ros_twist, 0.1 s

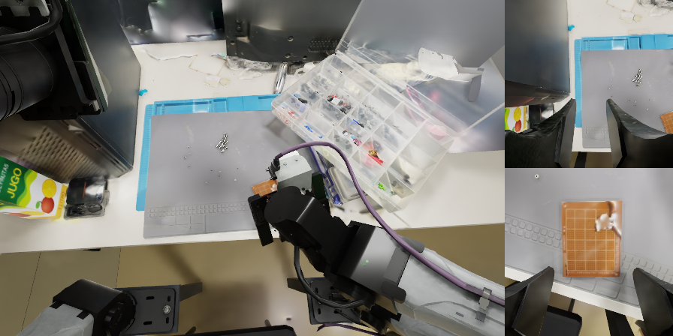R 174 -86 36, 66 22 -72, 33 -95 1, 87. L 278 181 302, 83 3 -56, 2 -100 -3, 33. Camera 56 -5 543, 39 -4 -92, -5 -100 3

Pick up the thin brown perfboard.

right_twist: {linear: {x: 0.002, y: -0.001, z: -0.018}, angular: {x: 0.00, y: 0.00, z: 0.00}}
right_gripper: {position: 0.087}
left_twist: {linear: {x: 0.000, y: 0.000, z: 0.000}, angular: {x: 0.00, y: 0.00, z: 0.00}}
left_gripper: {position: 0.032}
